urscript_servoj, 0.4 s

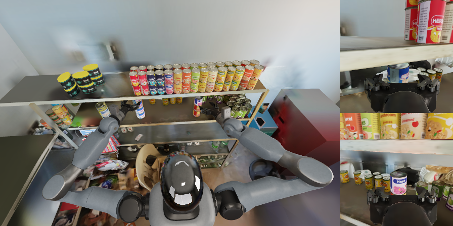R joints -83 -22 58 118 113 -7 17, 604 -225 185, 91 33 -26, 35 -94 0, 83. L joints 131 14 -116 -106 -100 24 -11, 655 273 213, 92 -34 -21, -34 -94 0, 93. Camera -127 27 923, 67 0 -74, -4 -100 -3
servoj([-1.4409, -0.3876, 1.0151, 2.0565, 1.9751, -0.1213, 0.2880]) # right
rq_move(50) # right
servoj([2.2808, 0.2414, -2.0233, -1.8437, -1.7529, 0.4130, -0.1926]) # left
rq_move(24) # left

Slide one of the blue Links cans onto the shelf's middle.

rq_move(49) # right
servoj([2.3069, 0.3238, -2.0100, -1.7622, -1.7442, 0.3780, -0.1972]) # left
rq_move(26) # left
